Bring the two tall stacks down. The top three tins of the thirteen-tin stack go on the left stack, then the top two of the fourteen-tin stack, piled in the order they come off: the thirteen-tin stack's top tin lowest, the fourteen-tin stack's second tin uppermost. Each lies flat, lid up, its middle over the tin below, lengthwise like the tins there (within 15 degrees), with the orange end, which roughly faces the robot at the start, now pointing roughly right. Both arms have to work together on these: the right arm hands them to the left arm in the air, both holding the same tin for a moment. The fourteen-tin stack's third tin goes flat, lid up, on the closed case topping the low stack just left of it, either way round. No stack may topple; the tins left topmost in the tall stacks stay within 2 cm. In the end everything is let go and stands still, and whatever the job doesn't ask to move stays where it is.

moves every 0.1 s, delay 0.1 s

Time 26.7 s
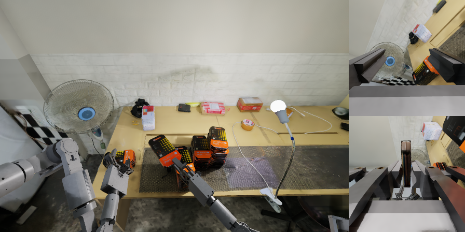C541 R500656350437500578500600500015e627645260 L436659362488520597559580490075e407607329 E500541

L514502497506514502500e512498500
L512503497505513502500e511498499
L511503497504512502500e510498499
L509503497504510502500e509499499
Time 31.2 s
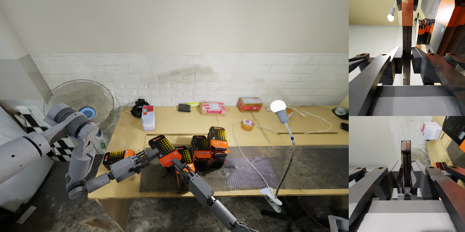C541 R499656350437500578500600500015e627645260 L479656363584500554500600499014e429588335 E500541

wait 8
R500500499500500500520
R501499499500499500520
R503499497500500500518
R505501495499500500505
R509493489 L497492498
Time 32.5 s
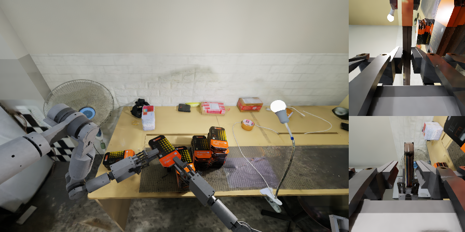C541 R500655349437499577499600501033e629645258 L479656362584500554500600499014e428587335 E500541

R513484484 L493484496
R517481479 L491478495
R519480477 L489477494
R512489487 L493486496
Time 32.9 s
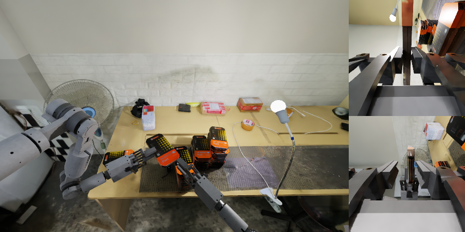C541 R507647341436499577499600501033e633644252 L476649360584501554500600498014e428584336 E500541

R504499497 L498495499
hold
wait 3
L500503502500498500490e499503499
L498512508501494498490e495513497
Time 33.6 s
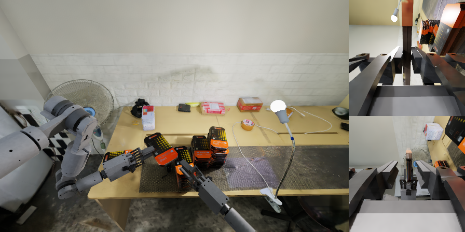C541 R508647340436500577499600500033e635643248 L475648360583500555500600499014e427585336 E500541

L494523516502489497490e490526493
L486533523502483497490e486536489
L475540528501477496490e481543484
L461546530500471496490e477548479
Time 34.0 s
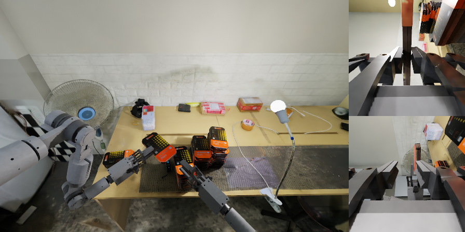C541 R508647340436500577499600500033e636643248 L470660370568494573505600503014e422597332 E500541

L443551529499467497490e475550474
L426555523498464499490e474548470
L413555514496463501490e473544468
L407551502495465501490e474537469
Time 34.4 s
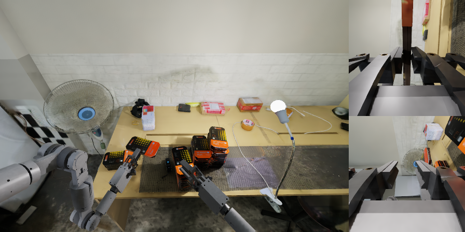C541 R508647340436500577499600500033e636643248 L441682380523495597506600503014e412615321 E500541

L412544493495469502490e478530472
L429534488496476502490e483522477
L456520490498485501490e490513485
L483507496499494500490e496505494
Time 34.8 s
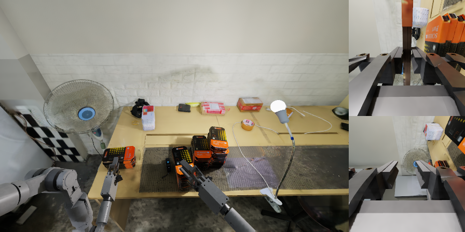C541 R508647340436500577499600500033e636643248 L412696376488501599503600500014e405625312 E500541

L497502499
hold
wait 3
R501498503500501500500e498500500
R504496513500504500500e493502501
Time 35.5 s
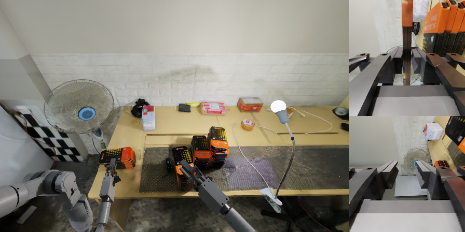C541 R508647340437500577500600500033e634643249 L411696376487501599503600499014e405626311 E500541

R509493525500508500500e487503503
R514491535499511501500e482505506
R518493542497513501500e478505508
R522497546495515500500e473506509
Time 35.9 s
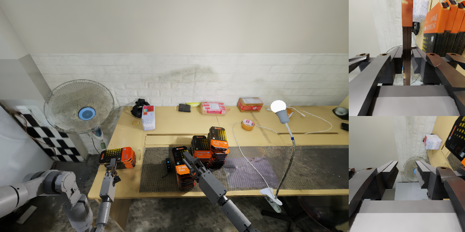C541 R514644354449501586500600499033e628645251 L411696376487501599503600499014e405626311 E500541

R523504546492516500500e469505509
R521513542489515499500e466505510
R517521535486513497500e465503511
R511527526484511497500e465502511
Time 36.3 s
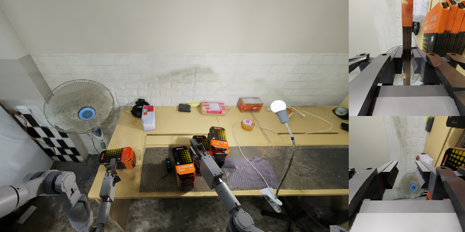C541 R523649372469516594503599484033e616646254 L411696376487501599503600499014e405626311 E500541

R503532517482508497500e465500510
R494535507481504496500e466499509
R486535498481500497500e469498508
R481532492482497497500e472497507
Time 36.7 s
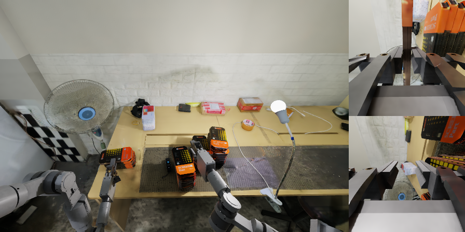C541 R522664376477542588508591458033e602646258 L411696376487501599503600499014e405626311 E500541

R478527488484496498500e476497506
R478520486487495499500e480497505
R482514488491495499500e486497503
R489507492495497500500e492498502
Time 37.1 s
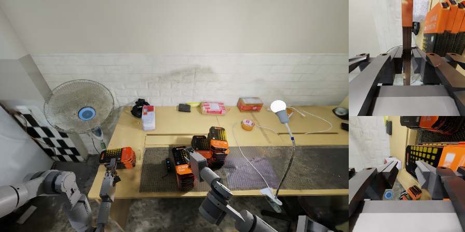C541 R514673371473559576515581443033e594646260 L411696376487501599503600499014e405626311 E500541

R495502497e496499501
hold
hold
hold
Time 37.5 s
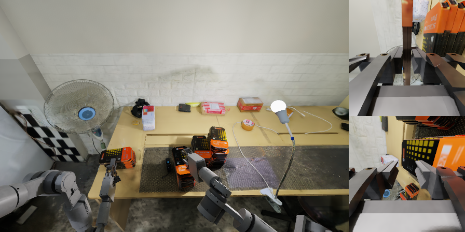C541 R513674370473560575515580442033e593645261 L411696376487501599503600499014e405627310 E500541

hold
R500502500 L499505500
R500503500 L499510501
R500504501 L498512501
R500504501 L498512500501499500490
R499504500 L498512500
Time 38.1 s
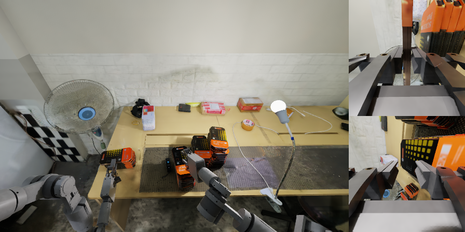C541 R512675370473560575515580441033e593645261 L410700377486500599503600501014e405629306 E500541

R499504500 L499513499
R500504501 L499513500
R500504501 L499513500501499500490
R500504500 L499513500
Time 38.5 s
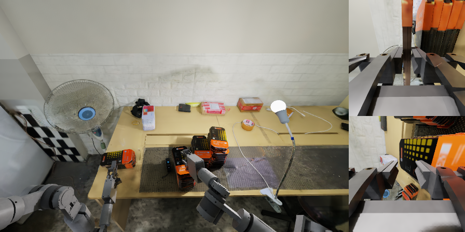C541 R512677370472560575515580442033e593645261 L410706378485499599503600502014e406634299 E500541

R500504500 L499513499
R500504501e504500504 L499510499
R499504501e504500505 L500507499
R500505496 L500504499500500500520
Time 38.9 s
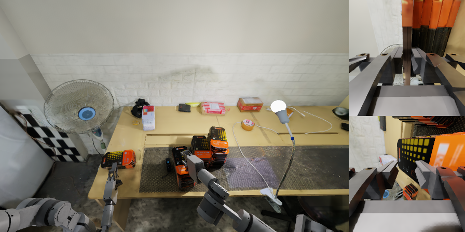C541 R512679370473560575515580441033e594646261 L409710378485499599502600502014e406638291 E500541

R502507492 L500501499500500500520
R502505492 L500500500500500500518
R501501493 L500500500500500500505
R501500493
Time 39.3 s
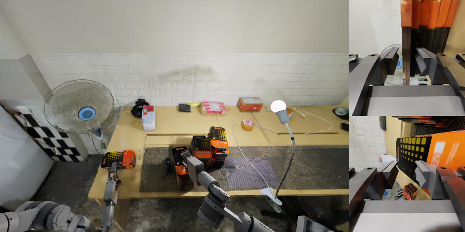C541 R512679368472559576515580442033e595646259 L409710378485498599502600502033e406638289 E500541

R502500493
R502500494 L501500495
R502500494 L502499489
R502500494 L502499487
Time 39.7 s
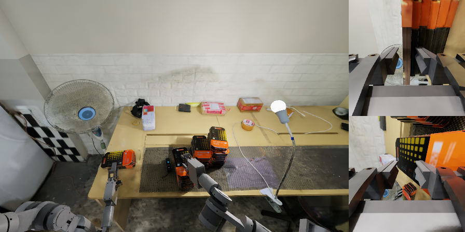C541 R512679366472559576515580442033e596646257 L409710375485498599502600502033e406638289 E500541

R501501493 L502499487
R501500493 L502498487
R502500493e506501500 L502497487
R502501494e507501502 L502492493
